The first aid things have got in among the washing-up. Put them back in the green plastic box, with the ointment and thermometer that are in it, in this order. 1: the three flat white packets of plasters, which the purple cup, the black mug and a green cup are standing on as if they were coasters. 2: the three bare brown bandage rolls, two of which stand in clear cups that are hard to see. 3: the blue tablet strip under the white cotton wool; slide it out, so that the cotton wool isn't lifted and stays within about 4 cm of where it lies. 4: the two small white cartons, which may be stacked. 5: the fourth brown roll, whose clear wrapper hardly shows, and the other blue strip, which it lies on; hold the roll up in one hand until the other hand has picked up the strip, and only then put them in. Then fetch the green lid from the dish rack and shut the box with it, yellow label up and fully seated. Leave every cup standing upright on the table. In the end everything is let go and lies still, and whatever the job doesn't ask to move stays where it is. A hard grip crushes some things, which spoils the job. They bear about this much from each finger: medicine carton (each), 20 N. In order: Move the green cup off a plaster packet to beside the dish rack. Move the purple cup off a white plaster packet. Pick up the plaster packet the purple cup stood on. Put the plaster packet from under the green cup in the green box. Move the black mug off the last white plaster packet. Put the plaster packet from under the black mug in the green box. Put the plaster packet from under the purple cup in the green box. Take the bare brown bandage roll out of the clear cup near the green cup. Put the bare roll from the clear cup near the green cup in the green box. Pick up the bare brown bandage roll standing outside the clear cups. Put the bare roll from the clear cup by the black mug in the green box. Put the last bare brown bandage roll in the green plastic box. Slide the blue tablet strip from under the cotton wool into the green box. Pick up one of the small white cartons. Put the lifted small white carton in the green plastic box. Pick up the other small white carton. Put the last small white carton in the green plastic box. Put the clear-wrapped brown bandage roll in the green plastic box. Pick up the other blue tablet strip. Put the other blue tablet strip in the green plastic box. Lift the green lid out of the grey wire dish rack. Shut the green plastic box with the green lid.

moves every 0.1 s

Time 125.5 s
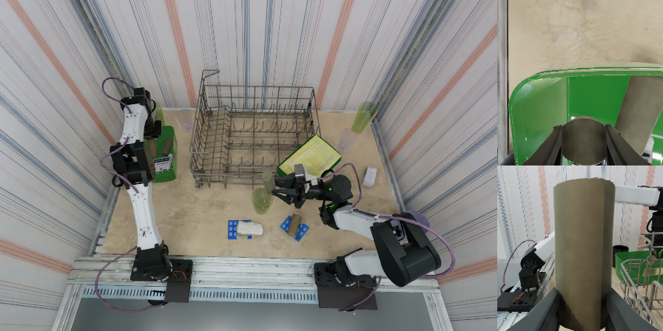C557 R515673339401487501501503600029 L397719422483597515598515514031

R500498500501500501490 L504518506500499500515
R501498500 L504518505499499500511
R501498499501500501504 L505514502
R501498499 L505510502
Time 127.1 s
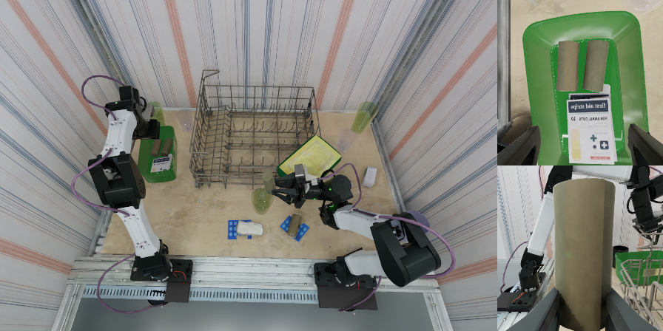C557 R515672339401487501501503600029 L408695407497593537600502501062

R500499500501500500504 L554438471522521486500
L556441469521522485500
L558443468521523485500
R500499500500500500490 L560444466520523485500
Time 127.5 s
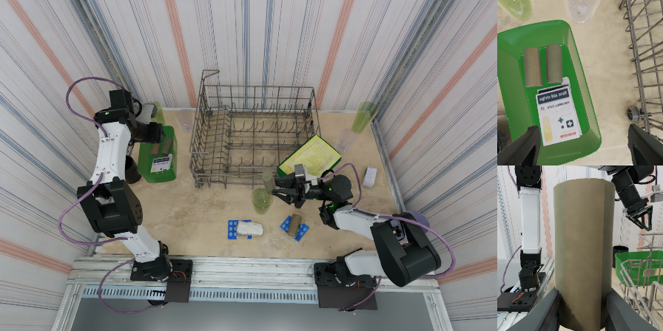C557 R515672339401487501501503600029 L420680395516585550598491485062

L562445464520524485500
R500499500500500500504 L563446462520524484500
L561454463518523485500
L556461465516522485500
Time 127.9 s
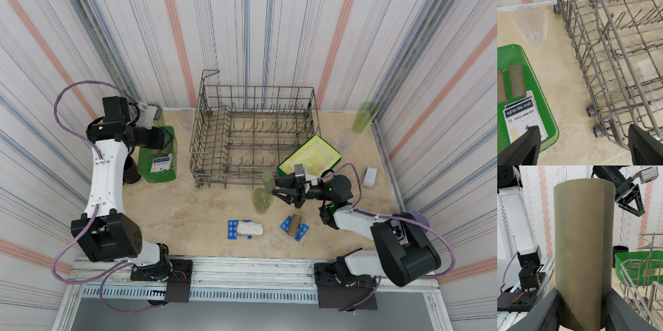C557 R515672339401487501501503600029 L433667384535573558592483466062

R500499500500500500490 L550466470514520487500
L549469471514520487500
R500499500500500500504 L549468471515520487500
L547469471515519488500
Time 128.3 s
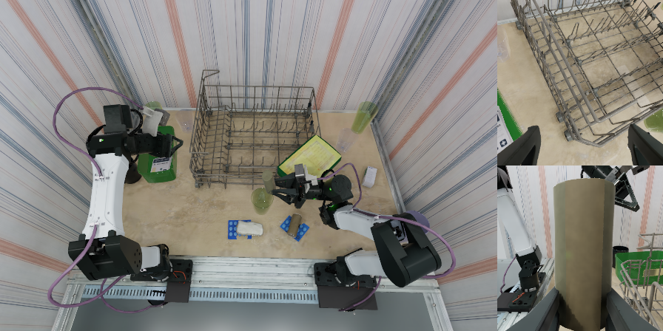C557 R515672339401487501501503600029 L444661375550565558585477452062

R500500500500500500490 L547467472516519488500
L548468472516519488500
R500500500500500500504 L547470471515519488500
L548472471515519487500
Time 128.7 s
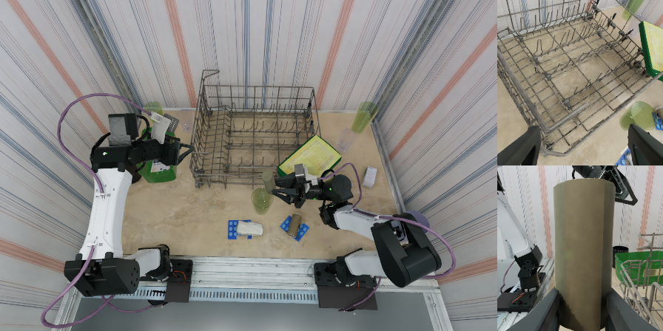C557 R515672339401487501501503600029 L455656367563554555574477437062

L548472470516519486500
R500500500500500500490 L544474473515517486500
L545475473516518486500
R500500500500500500504 L546475473516519486500
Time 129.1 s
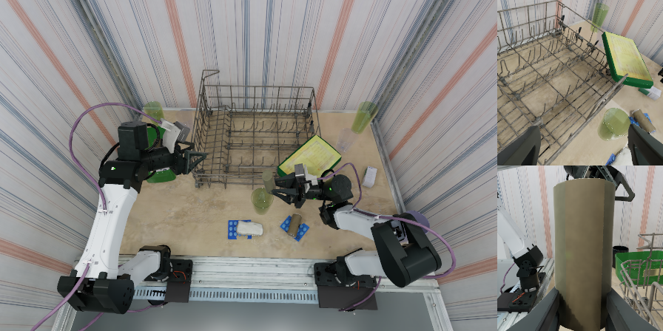C557 R515672339401487501501503600029 L467654360576543549562477425062

L541477475515517487500
R500500500500500500490 L540477475516517486500
L541477474517517485500
R500500500501500501504 L537479476515516487500
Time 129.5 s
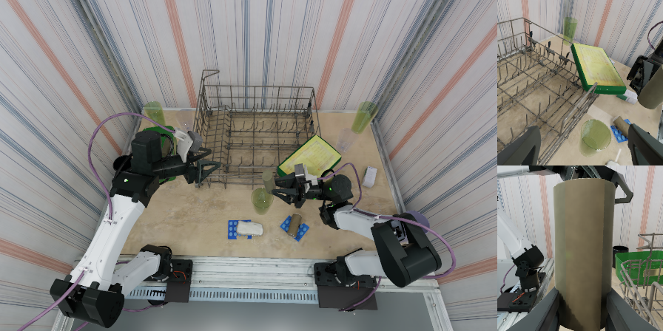C557 R515672339401487501501503600029 L479655354586532541548479415062

L538477475516517486500
L539475474517517485500
R500500500500500500490 L535477473516516487500
L534477474517516486500
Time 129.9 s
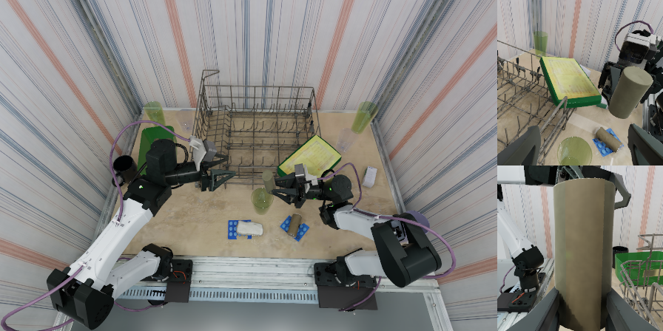C557 R515672339401487501501502600029 L490655348593521529533482407062

R500500500500500500504 L531477478518515486500
L530481479516515486500
L526485484514513488500
R500500500500500500490 L521487487512511489500
